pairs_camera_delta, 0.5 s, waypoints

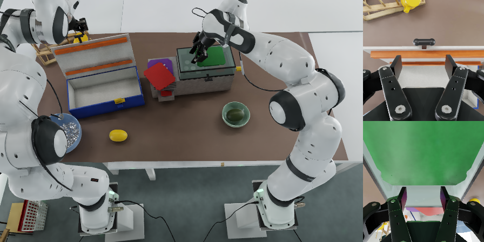R 52 -299 1215, -46 44 77, 12 89 -44, 55. L -447 -364 1090, -10 6 99, 97 -21 11, 66. Camera 1163, 0 -44 -90

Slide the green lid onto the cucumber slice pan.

R: position x=+34 y=-4 z=+4 rotation rx=-0.1 ry=+0.1 rz=+0.1 grip=+1 | L: position x=+0 y=-1 z=+0 rotation rx=+0.0 ry=+0.0 rz=+0.1 grip=+1
